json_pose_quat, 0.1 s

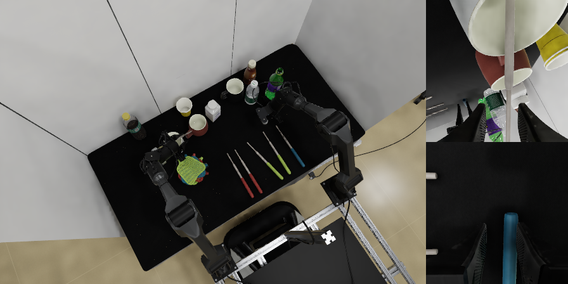R 438 -215 25, 7 19 -98, 100 2 8, 26. L 492 196 149, 33 -71 -62, 92 10 37, 28. Camera 85 254 1362, 26 -13 -96, -49 -87 -1
{"right": {"position": [0.438, -0.215, 0.025], "rotation": [0.043, -0.695, -0.712, -0.095], "gripper": 0.026}, "left": {"position": [0.492, 0.196, 0.149], "rotation": [0.413, 0.655, 0.618, -0.139], "gripper": 0.028}}

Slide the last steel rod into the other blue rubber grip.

{"right": {"position": [0.442, -0.214, 0.035], "rotation": [0.039, -0.692, -0.712, -0.107], "gripper": 0.027}, "left": {"gripper": 0.027}}
